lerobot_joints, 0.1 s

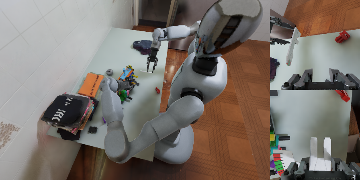R joints -60 6 16 119 -138 23 71, 291 -192 251, -9 69 -71, -99 1 13, 39. L joints -13 -38 61 -103 -20 -32 54, 359 -24 266, -27 -74 -61, -35 67 -66, 32. Camera 134 540 1041, 21 -53 -82, -93 -38 0
{"right_j1.pos": -59.5, "right_j2.pos": 6.1, "right_j3.pos": 15.6, "right_j4.pos": 118.6, "right_j5.pos": -138.5, "right_j6.pos": 22.5, "right_j7.pos": 71.0, "right_grip.pos": 39, "left_j1.pos": -13.1, "left_j2.pos": -37.6, "left_j3.pos": 60.6, "left_j4.pos": -103.2, "left_j5.pos": -19.7, "left_j6.pos": -31.9, "left_j7.pos": 53.7, "left_grip.pos": 31}

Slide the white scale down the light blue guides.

{"right_j1.pos": -49.8, "right_j2.pos": 19.9, "right_j3.pos": 10.1, "right_j4.pos": 115.2, "right_j5.pos": -149.7, "right_j6.pos": 21.0, "right_j7.pos": 80.3, "right_grip.pos": 0, "left_j1.pos": -13.2, "left_j2.pos": -37.6, "left_j3.pos": 60.6, "left_j4.pos": -103.2, "left_j5.pos": -19.7, "left_j6.pos": -31.9, "left_j7.pos": 53.7, "left_grip.pos": 32}
